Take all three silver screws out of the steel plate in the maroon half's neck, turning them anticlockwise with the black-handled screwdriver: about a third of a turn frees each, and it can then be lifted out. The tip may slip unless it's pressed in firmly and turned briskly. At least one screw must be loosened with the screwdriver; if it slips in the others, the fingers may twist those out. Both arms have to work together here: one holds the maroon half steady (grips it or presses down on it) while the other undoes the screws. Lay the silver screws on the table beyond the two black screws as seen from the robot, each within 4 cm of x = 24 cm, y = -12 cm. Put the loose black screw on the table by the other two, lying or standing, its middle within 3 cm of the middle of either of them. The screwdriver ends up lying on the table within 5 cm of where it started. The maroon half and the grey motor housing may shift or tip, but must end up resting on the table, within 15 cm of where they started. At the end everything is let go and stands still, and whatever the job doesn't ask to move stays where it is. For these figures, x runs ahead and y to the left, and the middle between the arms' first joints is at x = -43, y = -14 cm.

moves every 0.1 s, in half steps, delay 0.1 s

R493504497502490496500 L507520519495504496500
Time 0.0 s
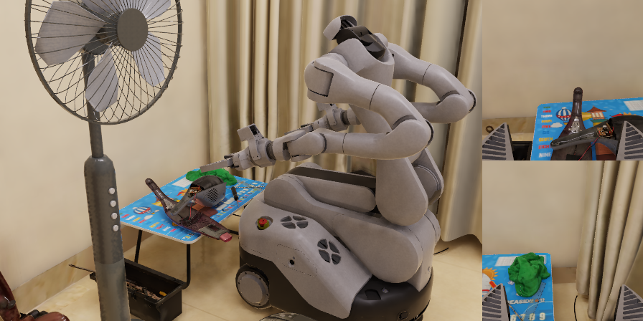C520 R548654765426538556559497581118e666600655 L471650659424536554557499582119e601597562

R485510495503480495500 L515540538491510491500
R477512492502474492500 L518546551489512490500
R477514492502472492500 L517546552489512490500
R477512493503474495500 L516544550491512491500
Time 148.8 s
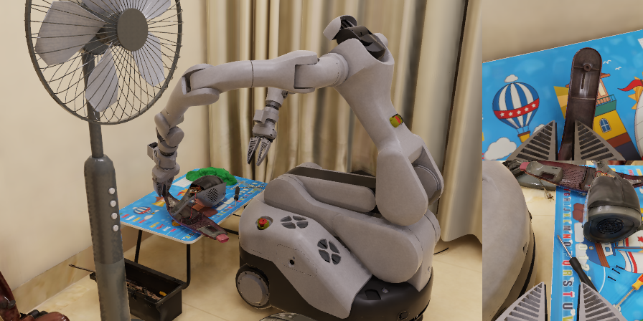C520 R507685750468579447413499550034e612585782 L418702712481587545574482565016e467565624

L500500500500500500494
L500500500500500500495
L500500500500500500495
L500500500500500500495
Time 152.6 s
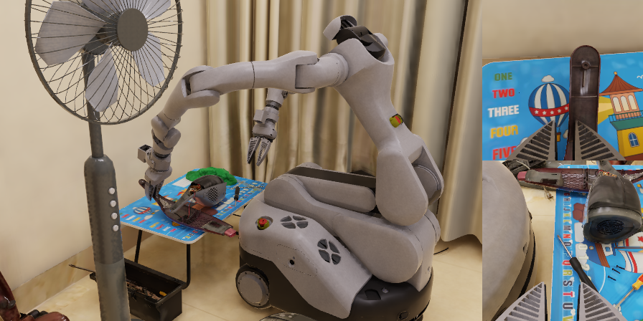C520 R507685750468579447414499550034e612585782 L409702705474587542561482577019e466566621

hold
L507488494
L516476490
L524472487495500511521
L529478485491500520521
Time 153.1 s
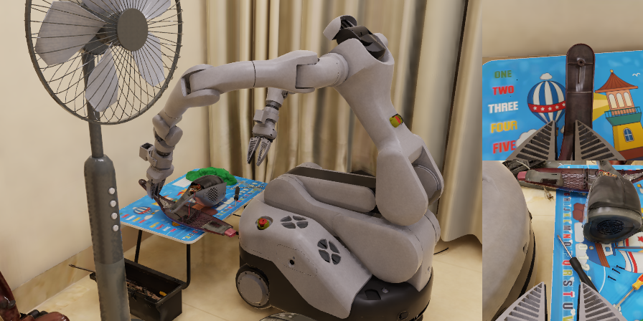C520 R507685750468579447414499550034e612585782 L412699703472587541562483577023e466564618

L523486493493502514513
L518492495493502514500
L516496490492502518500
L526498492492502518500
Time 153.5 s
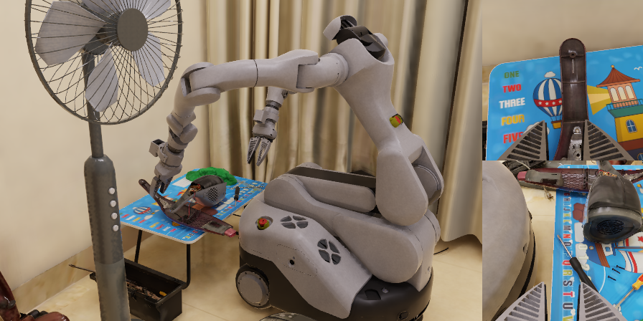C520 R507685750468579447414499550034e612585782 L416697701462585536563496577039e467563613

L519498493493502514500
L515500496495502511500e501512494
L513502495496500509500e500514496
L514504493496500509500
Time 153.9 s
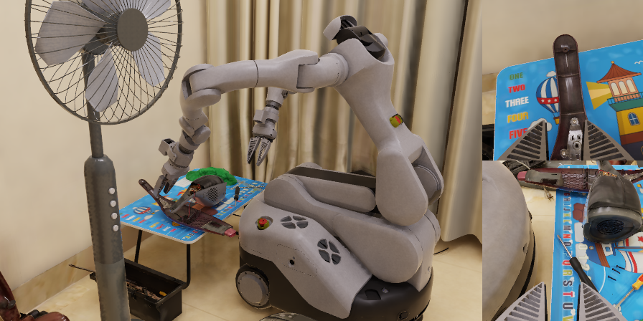C520 R507685750468579447414499550034e612585782 L419696700454583533564505577039e467564613

L513504495496502509500
L514504493496502509500
L513504495497502507500
L510504498
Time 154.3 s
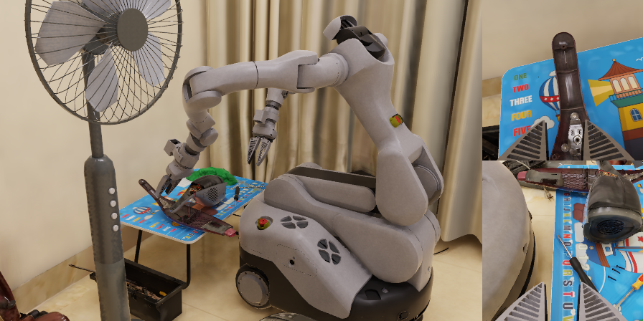C520 R507685750468579447414499550034e612585782 L421696699449580531564511576039e467565613

L504504500
hold
hold
hold
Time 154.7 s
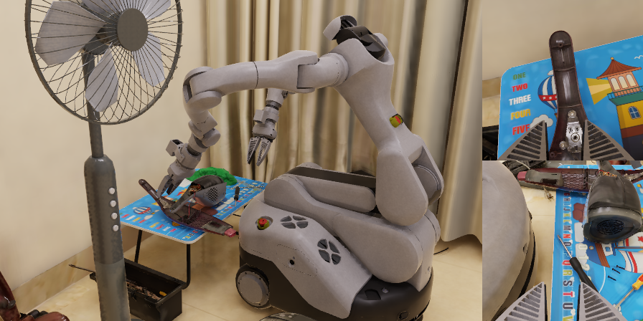C520 R507685750468579447414499550034e612585782 L422696699449580531564512576039e467566613

hold
hold
L490504511504496497471
L482506520505494494471
L488502521505496494485
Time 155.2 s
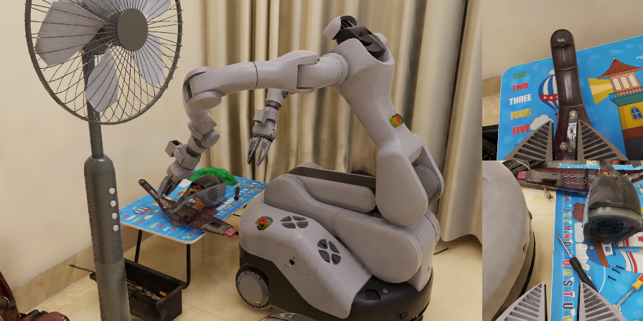C520 R507685750468579447414499550034e612585782 L420697701449580531563510577006e467566614

L490502517504496495500
L492504518505496494500
L491504520507496494500
L492504516504496495500
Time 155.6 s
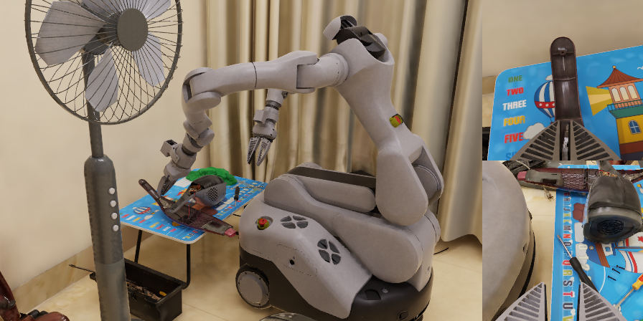C520 R507685750468579447414499550034e612585782 L418698704451581532561506579008e466567616

L494502513
L497502512
L501508507503500499500
L502508505
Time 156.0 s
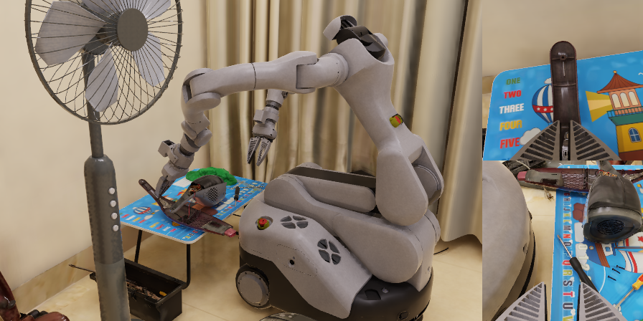C520 R507685750468579447414499550034e612585782 L417699705452581532560504580008e466568618

L500506504
L500506504
L502502505
L500498504
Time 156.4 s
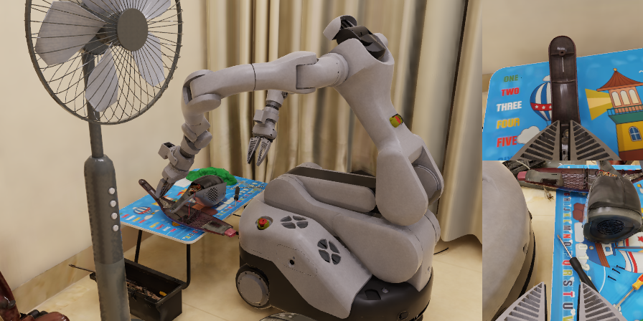C520 R507685750468579447414499550034e612585782 L417701705452581532560503580008e466569618

L500498504
L500498504
L500496504
L500496504
L500498504
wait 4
L499502502
L499504502
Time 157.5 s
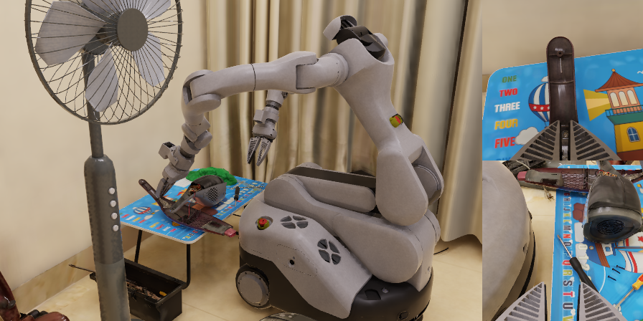C520 R507685750468579447414499550034e612585782 L417700706452581533560503580008e466569618

L500506500
L500506500
L500504500
L500504500
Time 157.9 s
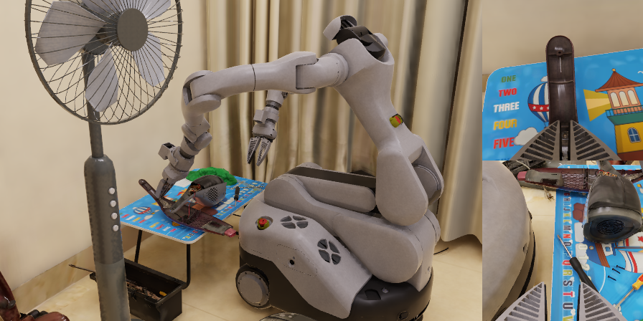C520 R507685750468579447414499550034e612585782 L417701706452581533560503580008e466569619

L500506500
L500506500
L500504500
L500504500
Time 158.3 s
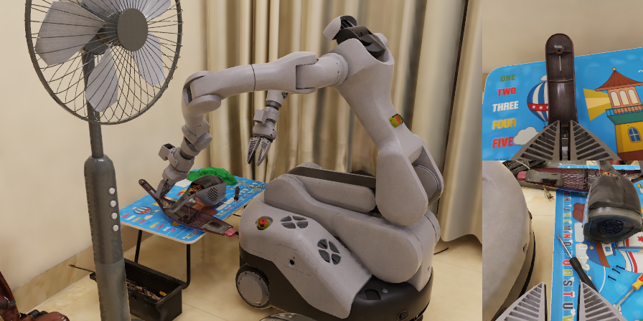C520 R507685750468579447414499550034e612585782 L417702706452581533560503580008e466570619

hold
hold
hold
hold
L500502500500500500495
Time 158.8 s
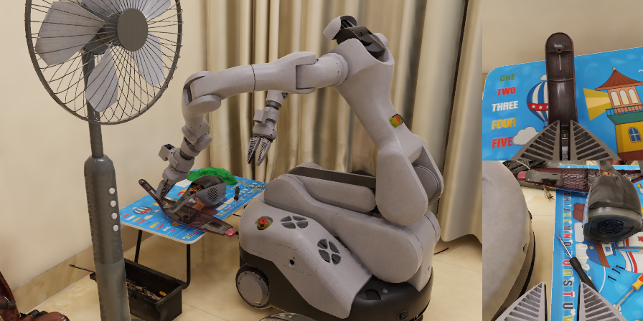C520 R507685750468579447414499550034e612585782 L417702706452581533560503580008e466570619

L500500500500500500495
L501500498500500500495
L501500498500500500495
L500500500500500500495
L501498498500500500507
L501494498
L499490497
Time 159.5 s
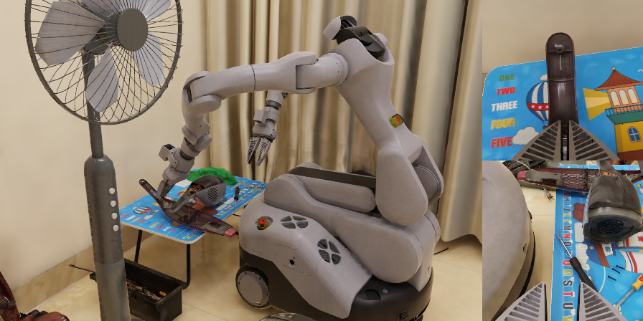C520 R507685750468579447414499550034e612585782 L417702706452581533560503580005e466570619

L499490497
L500490496
L502488496
L500486496
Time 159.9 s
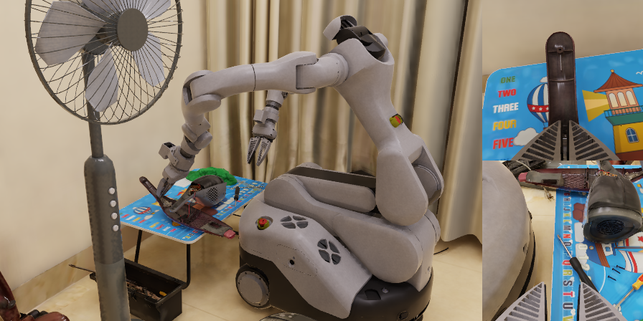C520 R507685750468579447414499550034e612585782 L417700706452581534560503580005e466569618

L500486496
L502492496
L502496496
hold
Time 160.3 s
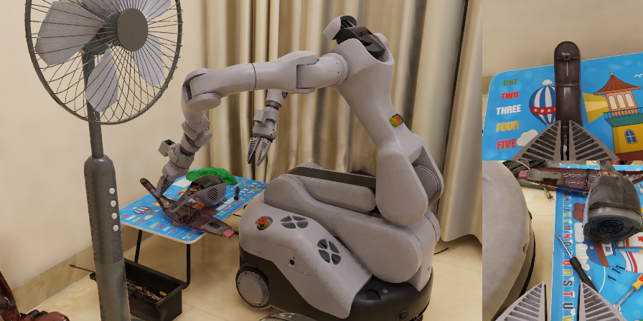C520 R507685750468579447414499550034e612585782 L417698706451581534560503580005e466568617

hold
L502502496
L502502496
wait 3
L495478506
L491456515
L493448534500510500500
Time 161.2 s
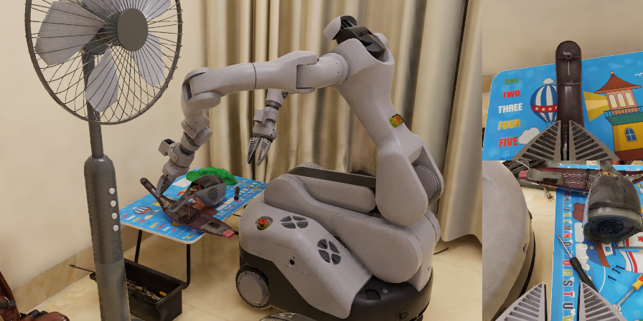C520 R507685750468579447414499550034e612585782 L417696706452581533560503580005e466566617

L499456544500518500500
L513478552503528499500
L523494559503536499500
L530510554500538500500
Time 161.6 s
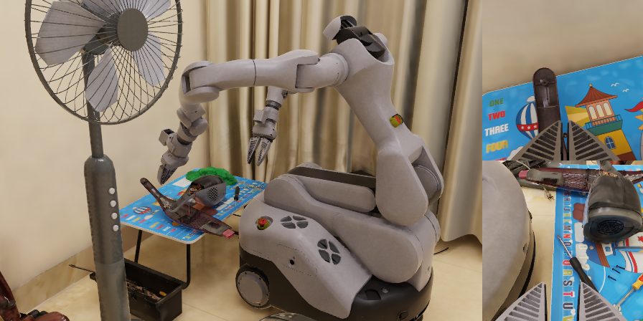C520 R507685750468579447414499550034e612585782 L418690715458581540571502571005e467562618

L531514552500538500500e500512520
L533514553500538500500e500516520
L537520548499536497500
L538522551499536497500
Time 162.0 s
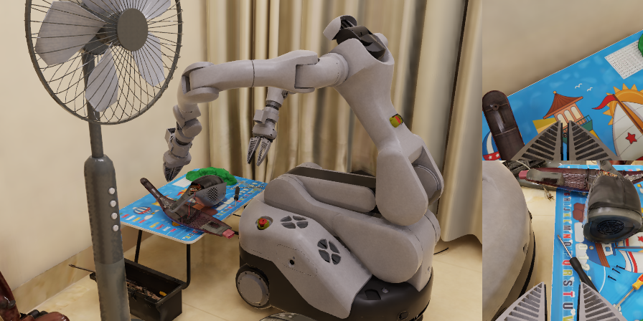C520 R507685750468579447414499550034e612585782 L426692726472581551589501546005e467563624

L535518556500538500500
L535526556500534500500
L536532559500530500500
L529526547500522500500
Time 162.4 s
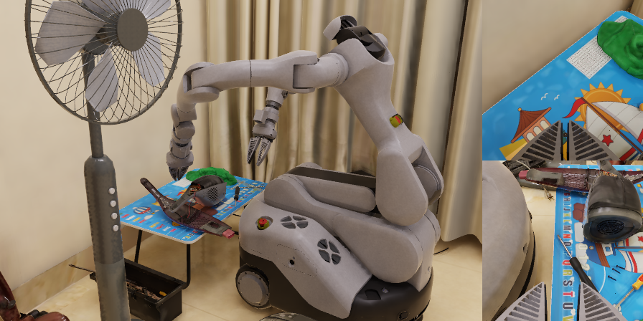C520 R507685750468579447414499550034e612585782 L432696737485581556597501524005e468566633

L531528548500518500500
L531532556500520500500e514540551
L536536561501520498500e518546555
L538544551499518497500
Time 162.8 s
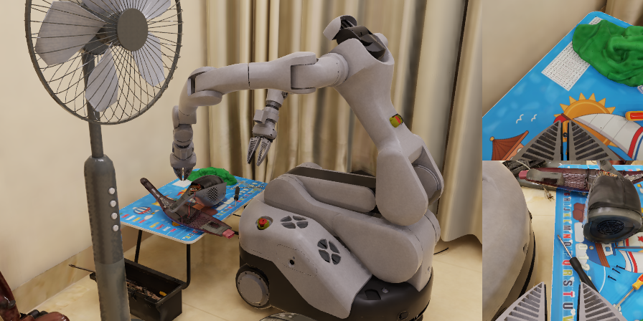C520 R507685750468579447414499550034e612585782 L436700746492581558599501513005e470571641

L534540549498518499500
L530528549501516498500
L521520534503510499500
L516522523502506501500
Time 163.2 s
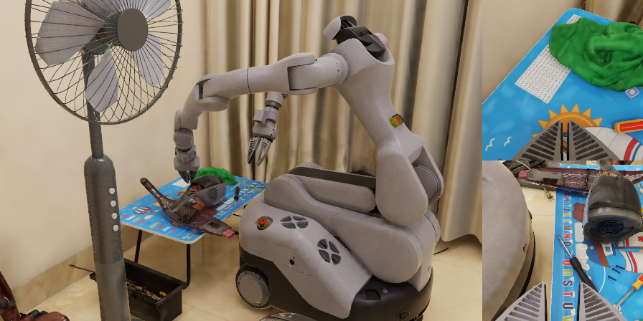C520 R507685750468579447414499550034e612585782 L441706755499581558600499503005e475578652

L514522518
L515522516500504500500
L513518515
L510514511500504500500
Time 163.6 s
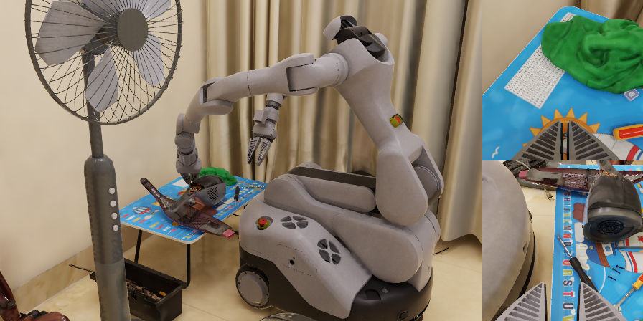C520 R507685750468579447414499550034e612585782 L443710758500581558600500501005e478581656

L509512509
L507512508
L508512506
L508512506
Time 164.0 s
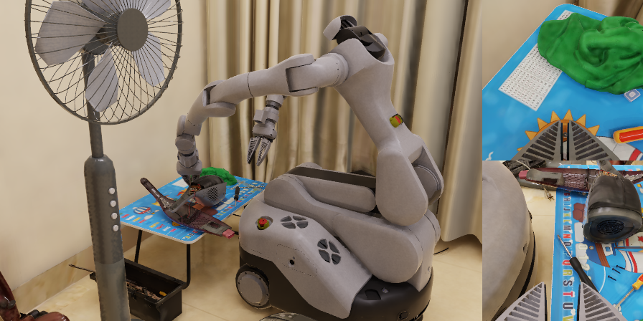C520 R507685750468579447414499550034e612585782 L444712759500581558600500500005e480584659

L506512505
L505508504
L505502504
L505500504
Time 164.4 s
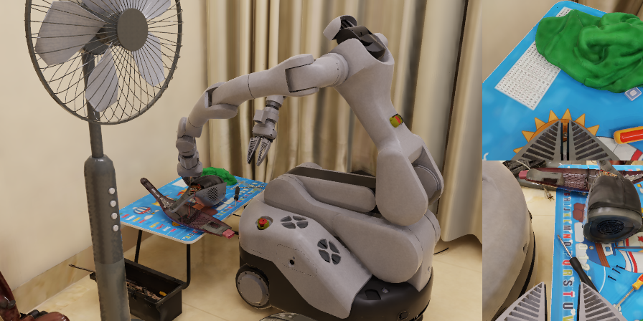C520 R507685750468579447414499550034e612585782 L444714759500581558600500500005e481585660

L504500502
L504500502
L503500504
hold
hold
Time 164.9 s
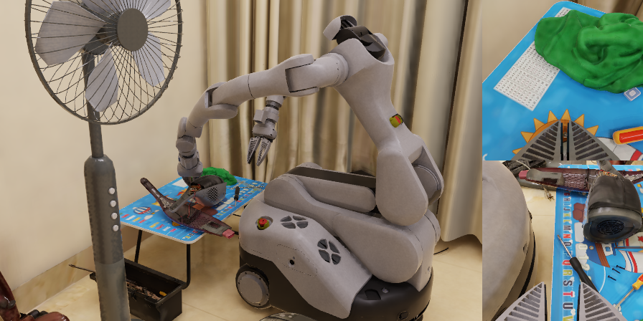C520 R507685750468579447414499550034e612585782 L444714759501581558600500499005e481586660

hold
hold
L502500501500500500517
L500500500500500500517
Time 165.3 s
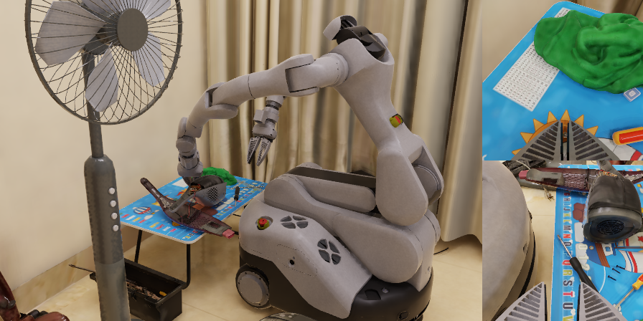C520 R507685750468579447414499550034e612585782 L444714760501581558600500499010e481586660

L500500500500500500512
hold
hold
hold
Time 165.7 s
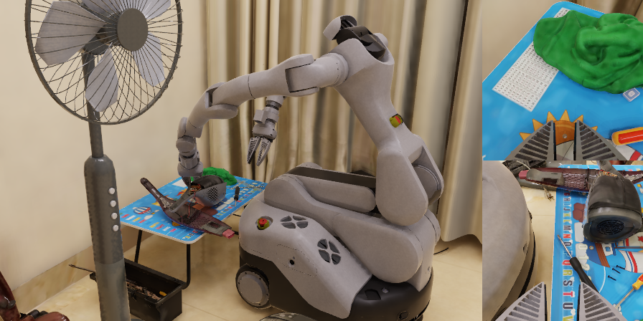C520 R507685750468579447414499550034e612585782 L445714760501581558600500499021e481585659

hold
L496478494
L493456488
L474438466500492500519
L463432447500486500519
L457442436499482502511
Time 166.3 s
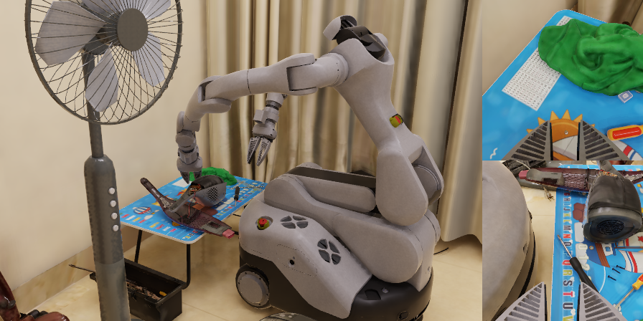C520 R507685750468579447414499550034e612585782 L443706756500581558600500501033e476578652

L457454436499482502500
L463462437498482499500
L464466435498482499500e477480421
L463470432499482502500e481486418
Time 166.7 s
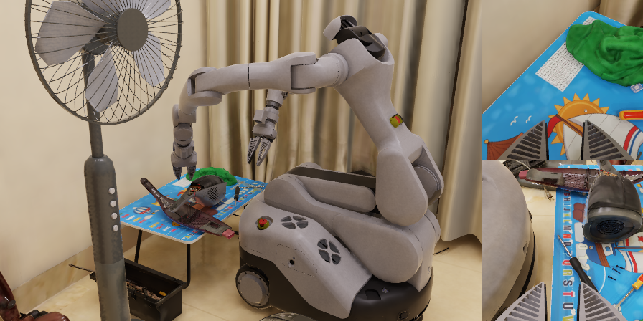C520 R507685750468579447414499550034e612585782 L436697745492581558599500513039e469569638

L468482423497480501500
L472488423498480499500
L471490425498478499500
L470494422498478499500
